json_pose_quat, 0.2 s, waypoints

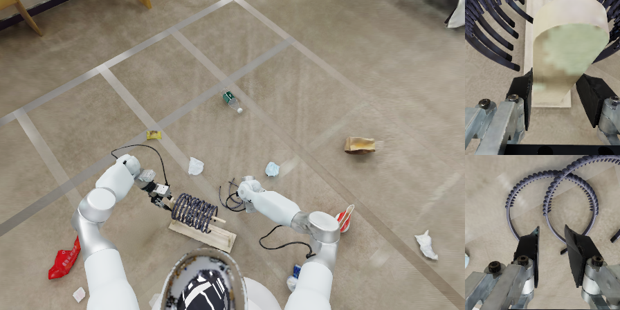R 563 -100 82, 29 5 -96, -19 98 -1, 23. L 456 232 164, -33 -56 -76, -93 34 16, 38. Camera 57 -30 1510, 45 0 -89, 3 -100 2
{"right": {"position": [0.563, -0.100, 0.082], "rotation": [0.147, -0.095, 0.985, 0.009], "gripper": 0.023}, "left": {"position": [0.456, 0.232, 0.164], "rotation": [0.321, 0.561, -0.751, 0.134], "gripper": 0.038}}

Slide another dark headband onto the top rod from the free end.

{"right": {"position": [0.573, -0.105, 0.057], "rotation": [0.145, -0.093, 0.985, 0.005]}, "left": {"position": [0.456, 0.231, 0.164], "rotation": [0.324, 0.561, -0.750, 0.131], "gripper": 0.000}}
